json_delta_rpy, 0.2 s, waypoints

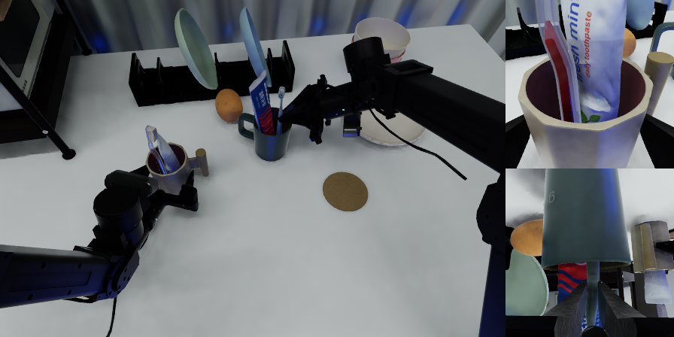R 504 -107 125, 26 81 -52, -94 34 7, 10. L 446 136 55, 89 -35 -29, -37 -93 -1, 87. Camera 82 15 598, 54 -7 -84, -14 -99 0

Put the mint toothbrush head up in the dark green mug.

{"right": {"position": {"x": 0.0, "y": 0.4, "z": -0.2}, "rotation": {"roll": 0.1, "pitch": -0.2, "yaw": 0.0}, "grip": 0.36}, "left": {"position": {"x": -0.2, "y": 0.1, "z": 0.4}, "rotation": {"roll": -0.4, "pitch": -0.3, "yaw": -0.3}, "grip": 0.54}}
